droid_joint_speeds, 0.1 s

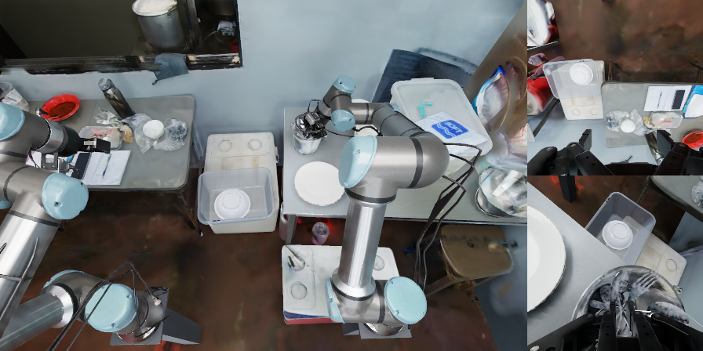R joints 86 -58 86 -123 -71 52, 701 -222 100, 9 32 -94, 81 53 26, 18. L joints 72 -125 112 -104 -81 -15, 382 461 424, 48 2 -88, 1 100 3, 88. Camera -133 -27 1054, 55 0 -84, -2 -100 -2

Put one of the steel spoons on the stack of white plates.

[0.00, 0.01, 0.00, -0.02, 0.00, 0.00, 0.79, 0.00, 0.00, 0.00, 0.00, 0.00, 0.00, 0.00]
